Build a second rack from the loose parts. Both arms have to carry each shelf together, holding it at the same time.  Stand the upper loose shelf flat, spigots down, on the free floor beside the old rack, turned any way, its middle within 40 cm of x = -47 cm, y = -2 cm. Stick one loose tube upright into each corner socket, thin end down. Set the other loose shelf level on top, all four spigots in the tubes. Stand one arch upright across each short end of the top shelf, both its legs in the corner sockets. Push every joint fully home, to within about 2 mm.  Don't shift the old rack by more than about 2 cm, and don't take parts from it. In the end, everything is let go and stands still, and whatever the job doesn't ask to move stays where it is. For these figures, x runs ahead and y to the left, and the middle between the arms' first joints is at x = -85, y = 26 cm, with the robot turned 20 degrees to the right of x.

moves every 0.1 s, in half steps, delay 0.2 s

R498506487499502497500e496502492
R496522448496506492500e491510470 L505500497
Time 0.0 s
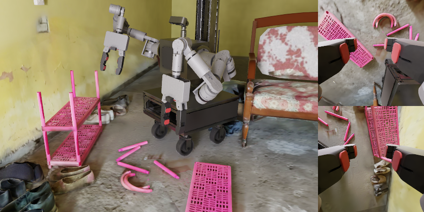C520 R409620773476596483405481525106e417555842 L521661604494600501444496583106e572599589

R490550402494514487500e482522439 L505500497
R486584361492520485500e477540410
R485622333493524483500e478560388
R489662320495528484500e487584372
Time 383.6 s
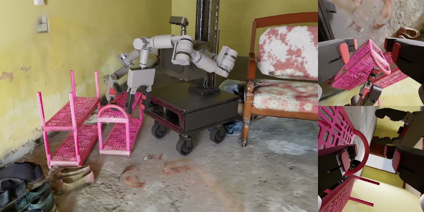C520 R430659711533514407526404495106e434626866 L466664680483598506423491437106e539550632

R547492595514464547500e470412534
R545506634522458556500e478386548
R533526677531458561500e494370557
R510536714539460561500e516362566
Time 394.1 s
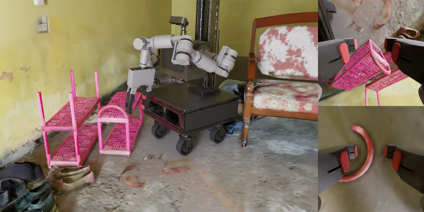C520 R580754896531591529570500428106e484661837 L466664680483598506423491437106e539550632

R500504500
R500504500
R498504499
R500500500
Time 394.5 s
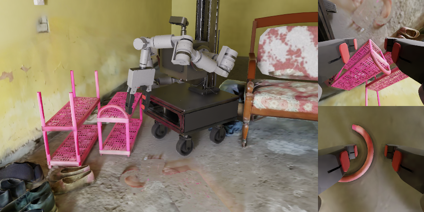C520 R580755896531591529570500428106e484661837 L466664680483598506423491437106e539550632

hold
R498500499
R499498497
hold
R500498500500500500479
R498500499500502500479
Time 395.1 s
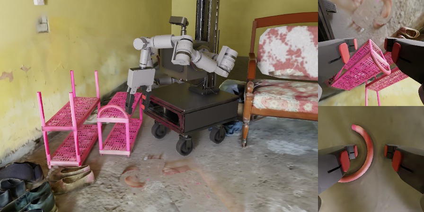C520 R581755896531590529570500428106e483661837 L466664680483598506423491437106e539550632

R498502499500502500487
R500504500500500500474
R500506500500500500485
R500506500500500500479
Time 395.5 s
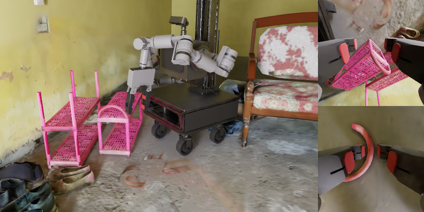C520 R580755896531591529569500428059e483661837 L466664680483598506423491437106e539550632

R500506500500500500476
R500506500500500500484
R500506500500500500493
R500506500500500500491
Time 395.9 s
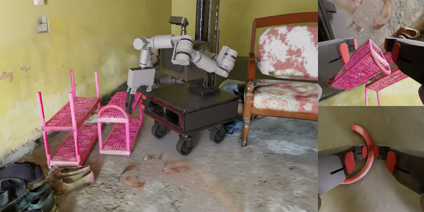C520 R580756896531590530569500428022e483661837 L466664680483598506423491437106e539550632

R500504500500500500496
R500504500
R500484500
R500462500
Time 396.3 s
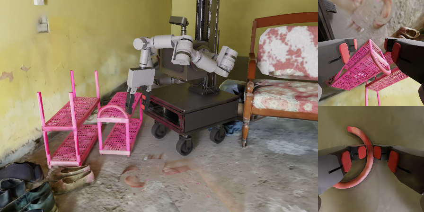C520 R580757896531590529569500428003e483661836 L466664680483598506423491437106e539550632

R500426500
R500398500
R502434501
R500482500
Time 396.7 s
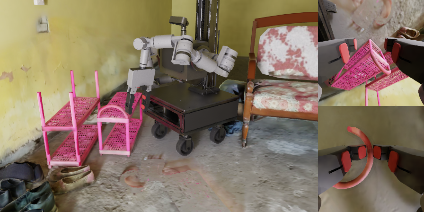C520 R580746895530591529569500428003e484661837 L466664680483598506423491437106e539550632

R499500497
hold
hold
hold
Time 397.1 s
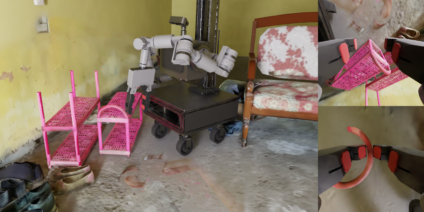C520 R580740896531590529569500428003e485661838 L466664680483598506423491437106e539550632

hold
R485506508501502503497e492500499
R438518522507504511497e473500493
R373528543515506524497e448498485
R309532562523510539497e425494480
R257524574528514551497e405486475
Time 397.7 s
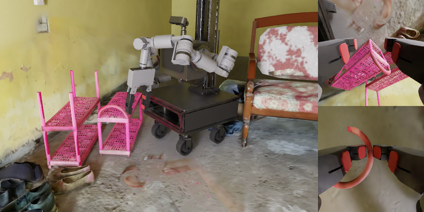C520 R572743898527591532567506426003e481661837 L466664680483598506423491437106e539550632

R215502580529518560497e386474469
R187466583530524569497e375460465
R179424582530528577497e370444466
R312444546516516547497e424464482
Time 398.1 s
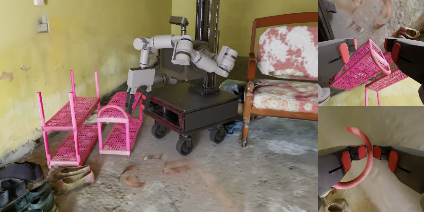C520 R519746914497587548548544424003e462657832 L466664680483598506423491437106e539550632

R324418544515518549497e427454485
R274360561520530574498e397426479
R246308569521534589498e387404480
R303290562518534586498e398396484
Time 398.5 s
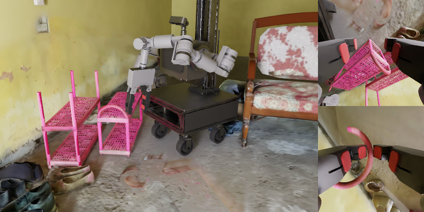C520 R471729926471571564510568428003e442647827 L466664680483598506423491437106e539550632

R354284553516534581498e414394493
R401294546514530574498e429398498
R441316538511526564498e448410504
R472350529508522553498e463424505
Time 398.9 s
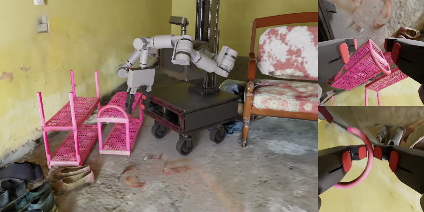C520 R432686938454537580451564442003e422627824 L466664680483598506423491437106e539550632

R487390519506516540498e473442504
R497436510503510522498e486466504
R501476504501504509498e495486503
R500496500
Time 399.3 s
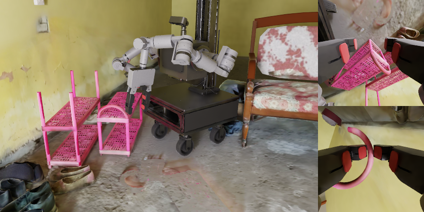C520 R425659943456517588424545453003e414613825 L466664680483598506423491437106e539550632

hold
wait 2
R489502488498500506498e501498492
R456512454491498529498e500494468
R422522405481494557498e503492440
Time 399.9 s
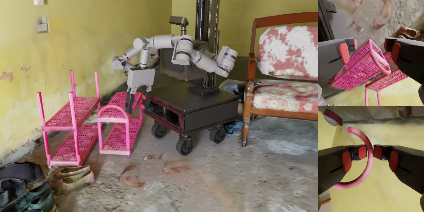C520 R425656943457516589422543455003e414611824 L466664680483598506423491437106e539550632

R404522357474496580498e510486413
R411514322465500596498e514470391
R437502294458506604498e525458378
R475492281453512605498e537448375
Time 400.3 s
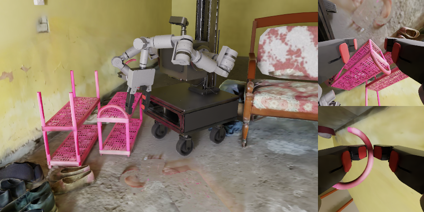C520 R410660921450507586414497450003e415608811 L466664680483598506423491437106e539550632

R513486279451516598498e548440379
R547484290451520585498e557436388
R570484310456522572498e561436404
R577484340463522555498e558446424
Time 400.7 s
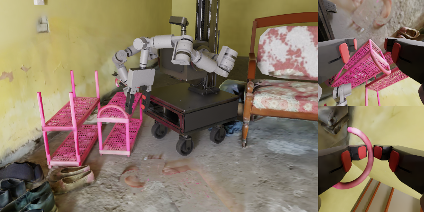C520 R406659876455502590440425472003e423598786 L466664680483598506423491437106e539550632

R568486381471518539498e547456446
R542490430482510522498e529472469
R517496474493504508498e513492487
R504498495
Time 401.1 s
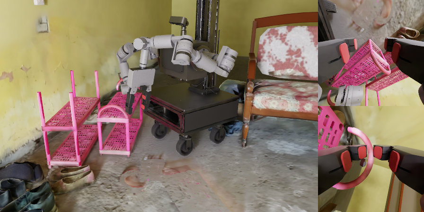C520 R420656847466511594471404500003e433588772 L466664680483598506423491437106e539550632

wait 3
R502504501
R502506501
R501506498e490524511
R501504498e489528515
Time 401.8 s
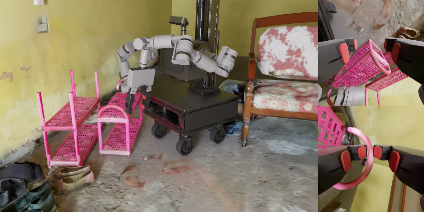C520 R422656845467511594472404502003e434587771 L466664680483598506423491437106e539550632

R502504501502498501498
R502504501
R502506501
R501504498
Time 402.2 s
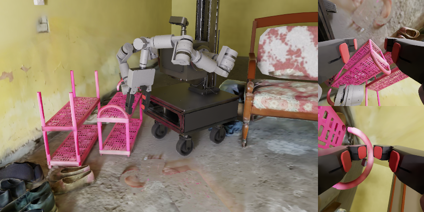C520 R422657845467511594472404501003e433591773 L466664680483598506423491437106e539550632

R501504498e492518512
R500504500499500502498e491520514
R502506501
R503506499
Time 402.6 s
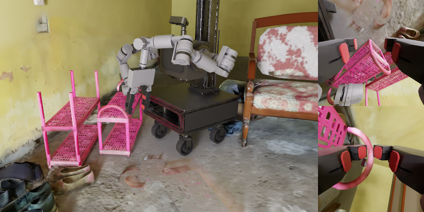C520 R422658844466511593473404501003e432593773 L466664680483598506423491437106e539550632

R502504501
R500502500
hold
hold
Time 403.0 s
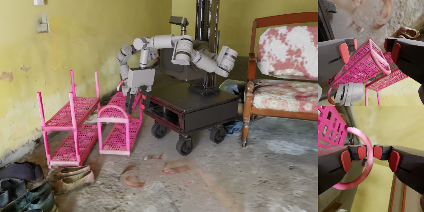C520 R423659845467511594473404501003e432594774 L466664680483598506423491437106e539550632

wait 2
R500502500
R498504499
hold
R500504500
R500504500
R500504500
R500504500e496514507
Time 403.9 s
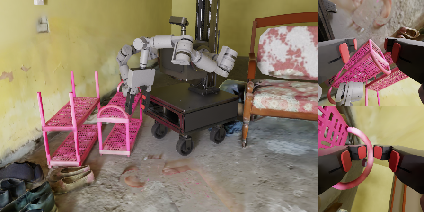C520 R423660844467511594474404501003e432595774 L466664680483598506423491437106e539550632

R500506500e496516507
R499504502
R499504502
R500504500
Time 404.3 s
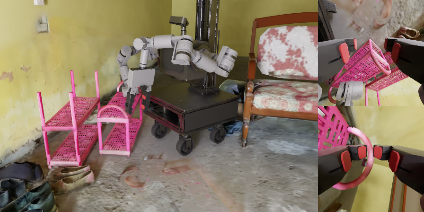C520 R422661844466511593474404501003e432597775 L466664680483598506423491437106e539550632

R500504500
R500504500
R500506500
R500506500
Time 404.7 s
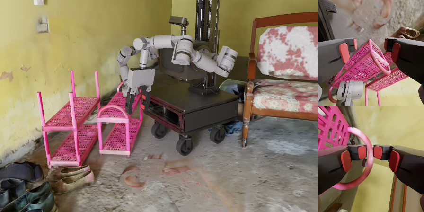C520 R422661844466511594474404501003e432598775 L466664680483598506423491437106e539550632

R500504500
R500504500
R500504500
R500504500
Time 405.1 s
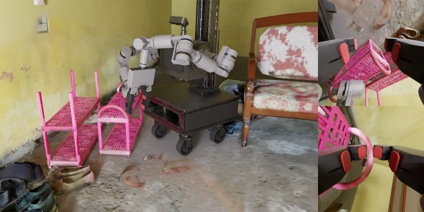C520 R422662845466510594474404501003e432599775 L466664680483598506423491437106e539550632

R500506500
R500506500
R500504500
R500504500
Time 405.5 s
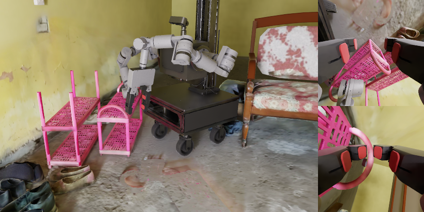C520 R422663845467510594474404501003e432600775 L466664680483598506423491437106e539550632

R500504500e498512506
R500504500e498514506
R499504502
R500504500
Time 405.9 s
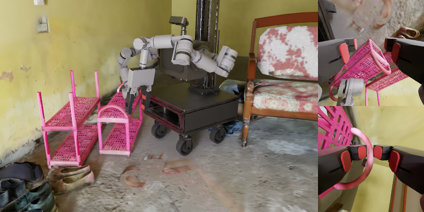C520 R422664844466511593474404501003e432601775 L466664680483598506423491437106e539550632

R500506500
R500506500
R500504500
R500504500
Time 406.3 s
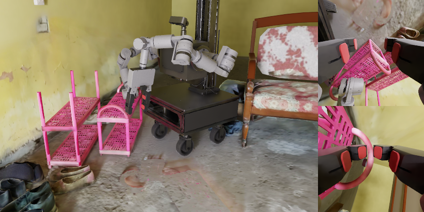C520 R422665844466511594474404501003e432602776 L466664680483598506423491437106e539550632

R500504500
R500506500
R500504500
R500504500
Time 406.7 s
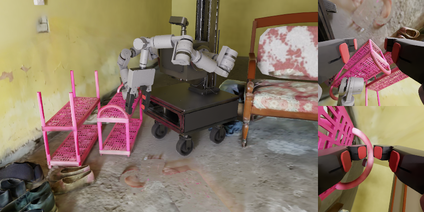C520 R422666845467510594474403501003e433603776 L466664680483598506423491437106e539550632

R500500500
R500500500
hold
hold
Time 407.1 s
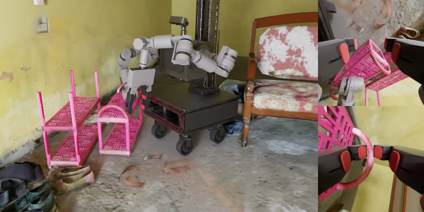C520 R422666845466510594474403501003e433603776 L466664680483598506423491437106e539550632

R500500500500500500540
R501500498500500500540
R501500498500500500534
R501500498500500500509
hold
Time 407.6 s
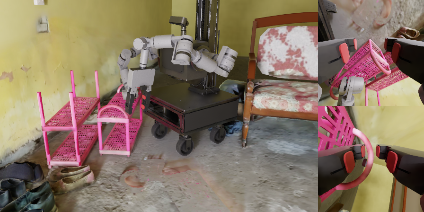C520 R422666844466510594474403501050e433603776 L466664680483598506423491437106e539550632

R500498500500500500506
R500498500
R501498498
R507484477500500500506
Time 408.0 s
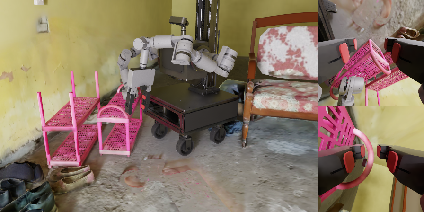C520 R422666844466510594474403501053e433603775 L466664680483598506423491437106e539550632

R516472457
R520466445500500500540
R520464445500500500540
R511478468500500500528
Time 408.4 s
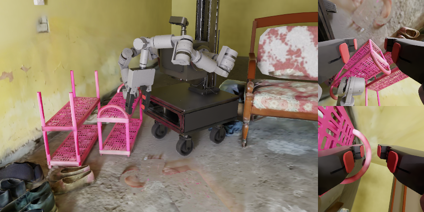C520 R424663838466510594474403501069e435601773 L466664680483598506423491437106e539550632

R503494490500500500512
hold
hold
hold
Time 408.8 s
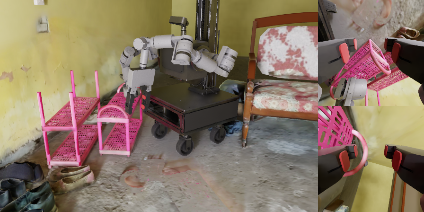C520 R426659833466510594474404501106e438599770 L466664680483598506423491437106e539550632

R500460500
R500420500
R498400499
R500402500
R500404500
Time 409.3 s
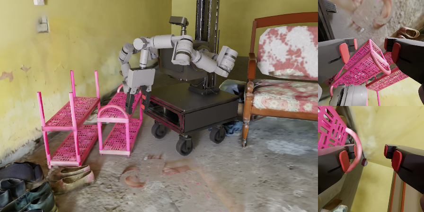C520 R426649833466511594474404501106e436591770 L466664680483598506423491437106e539550632

R500404500e506406502
R500444500e509436497
R500482500
hold
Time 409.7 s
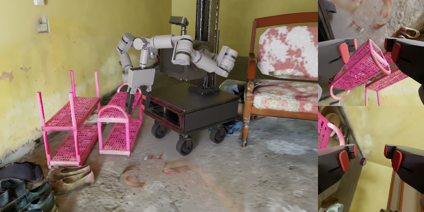C520 R426630833467510594474403501106e434576772 L466664680483598506423491437106e539550632

hold
hold
hold
hold
